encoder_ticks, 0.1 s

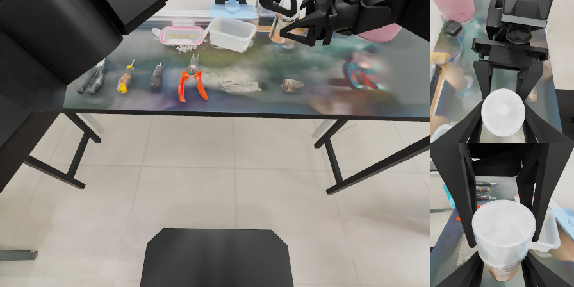R joints -76 35 81 -50 -57 69 -8, 669 -133 114, 9 96 -28, 100 -8 3, 42. L joints 79 -3 -66 47 78 -46 -59, 670 -127 156, 1 -73 -69, -100 -5 4, 44. Torso joints 120. Base. Camera 219 24 363, 49 -1 -87, 1 -100 2
1185,2452,2972,1479,1400,2835,1952,42,2943,2018,1302,2580,2932,1520,1381,44,120,0,0,2048

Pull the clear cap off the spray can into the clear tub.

1186,2452,2969,1477,1401,2833,1946,0,2958,2016,1306,2583,2951,1521,1359,0,120,0,0,2048
